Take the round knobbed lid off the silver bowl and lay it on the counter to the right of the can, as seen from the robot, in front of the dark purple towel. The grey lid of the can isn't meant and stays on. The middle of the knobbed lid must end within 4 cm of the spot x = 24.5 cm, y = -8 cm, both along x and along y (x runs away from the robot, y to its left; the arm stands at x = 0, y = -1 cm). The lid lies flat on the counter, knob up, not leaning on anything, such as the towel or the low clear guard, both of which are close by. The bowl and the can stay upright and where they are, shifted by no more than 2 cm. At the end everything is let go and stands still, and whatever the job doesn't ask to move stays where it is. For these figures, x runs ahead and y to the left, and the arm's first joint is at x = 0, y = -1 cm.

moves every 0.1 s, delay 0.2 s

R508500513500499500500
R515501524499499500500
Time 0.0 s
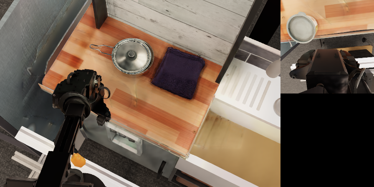C570 R475699309496600498417498556049

R519502530499499499500
R513503517
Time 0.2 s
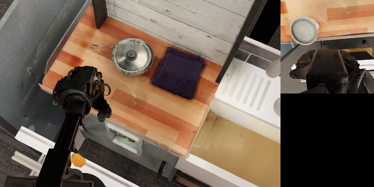C570 R476698312496600500416497554049

R514504517498500500500
R518504524499498499500
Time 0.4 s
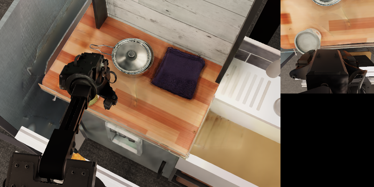C570 R479698318497600500415497553049

R521504529
R514504517498500500500
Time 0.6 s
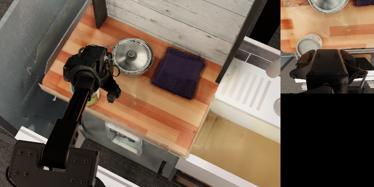C570 R481698322497600501414497551049

R515505517498499500500
R518507524499498499500
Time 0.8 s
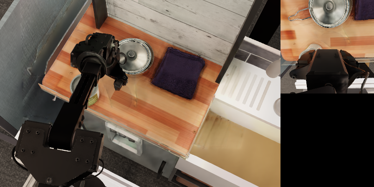C570 R484698329498600502414497550049

R520508526
R514507516
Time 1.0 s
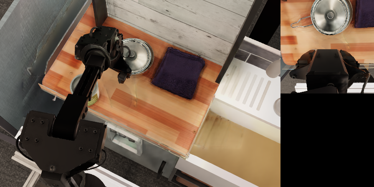C570 R486698334499600504412497548049

R512509511497500500500
R511511510498499500500
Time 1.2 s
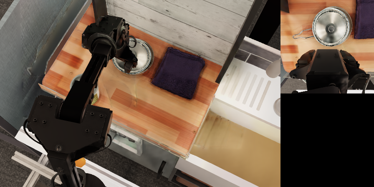C570 R489699339500600505412497548049

R510512508
R508511506498500500500
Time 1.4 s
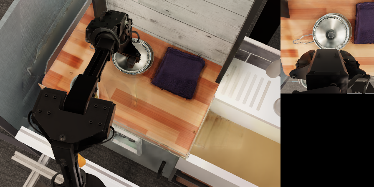C570 R491700342500600505412498547049

R507509505
R507508503
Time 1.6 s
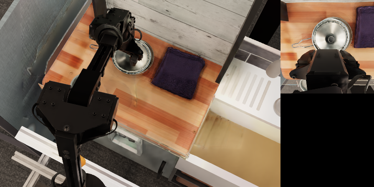C570 R492701344500600504411498546049

R507507503
R507507502498500500500
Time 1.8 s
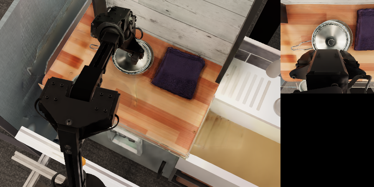C570 R492702345500600503411499546049

R507508502
R506507502
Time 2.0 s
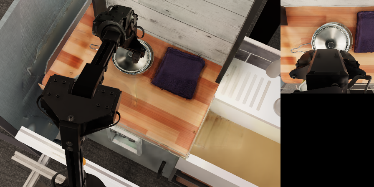C570 R493703347500600503411499545049

R505505500
R504504498
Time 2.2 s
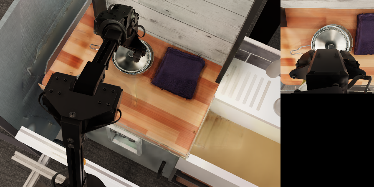C570 R494704347500600503411499545049

R504503498
R504504498
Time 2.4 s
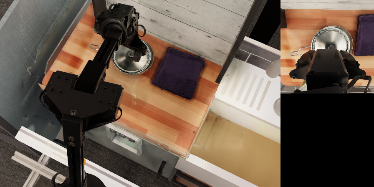C570 R494704348500600503411499545049

R504503498
R503503498
R503502498
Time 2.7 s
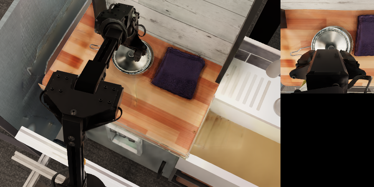C570 R494704348500600503411499545049

R501501499
hold
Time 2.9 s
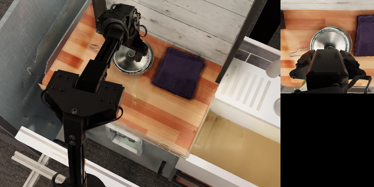C570 R495705348500600503411499545049

hold
hold
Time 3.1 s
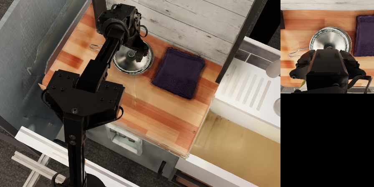C570 R495705348500600502411499546049

hold
R501503500
R503505500
R503506499
R502506500
R502507500
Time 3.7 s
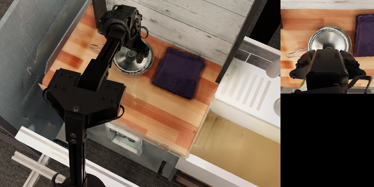C570 R495706348500600502411500546049

R502506499
R501507499
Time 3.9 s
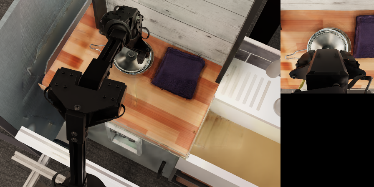C570 R496707348500600502411499546049

R501507499
R500506499
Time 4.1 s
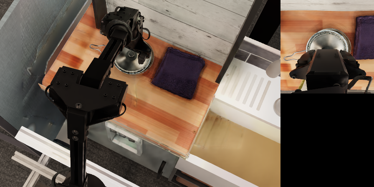C570 R496708348501600502411499546049

R500505500
R500506500
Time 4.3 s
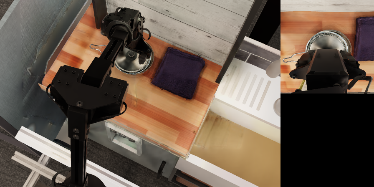C570 R497709348501600503411499546049

R500508499
R500500500
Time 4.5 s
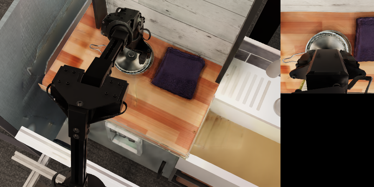C570 R497709349501600503411499546049

R500500500
R499503498
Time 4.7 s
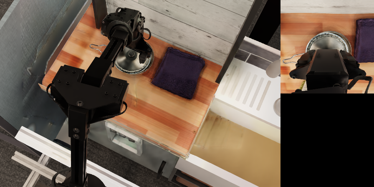C570 R497709349501600504411499545049

R499503498
R499502499500500500487
R499501498499500500487
R499501499499500500460
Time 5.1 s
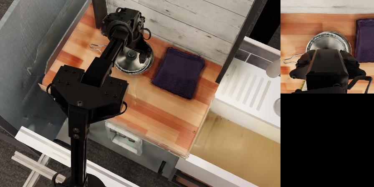C570 R497709349501600504411499545046

R499501499500500500463
R499501499500500500478
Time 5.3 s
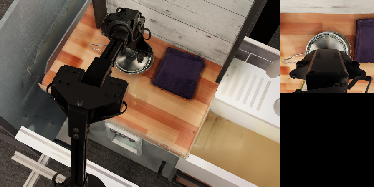C570 R497709349501600504411499545029

R499501499499500501486
R499500500500500501486
